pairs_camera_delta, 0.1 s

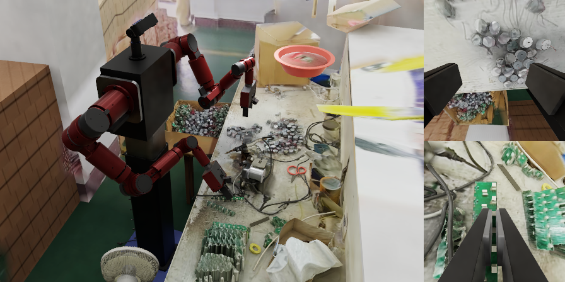R 72 229 1809, 57 81 13, -16 27 -95, 4. L 189 -164 2274, 1 81 59, -33 56 -76, 78. Camera 1276, 0 -83 -56

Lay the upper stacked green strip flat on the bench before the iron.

R: position x=-14 y=-13 z=+9 rotation rx=+1.2 ry=-7.6 rz=-8.3 grip=-4
